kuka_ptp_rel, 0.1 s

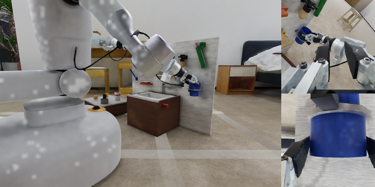R joints -34 52 -12 97 -113 21 -51, 643 -253 323, 85 -15 -51, 17 98 0, 68. L joints -2 -16 43 -109 -108 20 26, 479 68 562, 35 -92 -19, -67 -39 64, 20. Camera -212 -768 448, 62 76 -18, 77 -63 0

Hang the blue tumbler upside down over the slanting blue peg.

R: PTP_REL {A1 -0.05, A2 -0.18, A3 0.09, A4 0.03, A5 0.10, A6 -0.04, A7 0.12}
R: GRIP(51.1)
L: GRIP(20.2)
